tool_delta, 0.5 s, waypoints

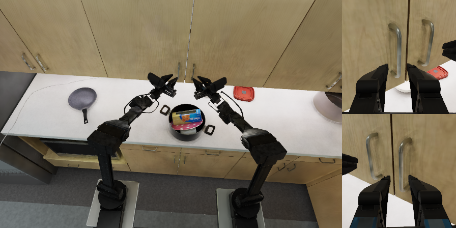R 150 754 728, -52 -1 85, 85 0 52, 27. L 30 756 738, 62 0 79, 79 -1 -62, 27. Camera 1183, 2 83 55, 100 -2 0

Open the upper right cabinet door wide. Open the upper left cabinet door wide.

R493502535500498501473 L491502537500498500473
